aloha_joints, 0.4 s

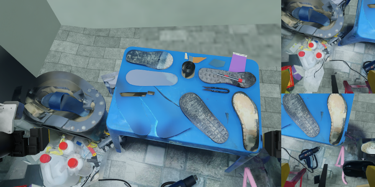R joints -12 78 97 -84 -6 -11, 274 -349 475, 44 2 -90, 2 -100 -1, 94. L joints 12 77 98 -83 6 11, 277 355 482, 47 0 -88, 1 -100 0, 94. Camera 151 -8 1030, 41 8 -91, 3 -100 -7
[0.215, 1.347, 1.702, -1.453, 0.101, 0.184, 1.00, -0.210, 1.354, 1.689, -1.470, -0.103, -0.196, 1.00]

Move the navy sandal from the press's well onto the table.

[0.266, 1.405, 1.602, -1.305, 0.133, 0.250, 1.00, -0.165, 1.326, 1.559, -1.342, -0.110, -0.219, 1.00]
